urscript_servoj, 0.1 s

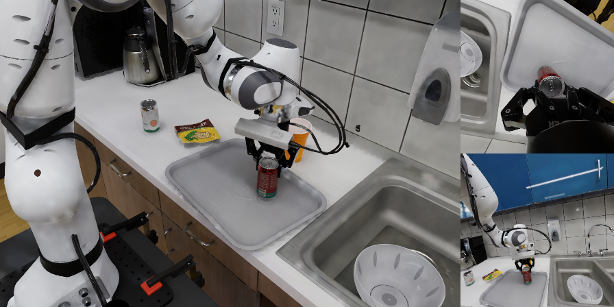R joints -20 11 10 -135 -2 144 -29, 499 -85 87, -3 1 -100, -30 95 2, 58. Camera -140 -603 724, 56 59 -58, 72 -69 0
servoj([-0.3479, 0.1839, 0.1748, -2.3554, -0.0324, 2.5181, -0.5035])
rq_move(87)

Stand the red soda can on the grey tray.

servoj([-0.3450, 0.1863, 0.1701, -2.3830, -0.0420, 2.5748, -0.4872])
rq_move(203)
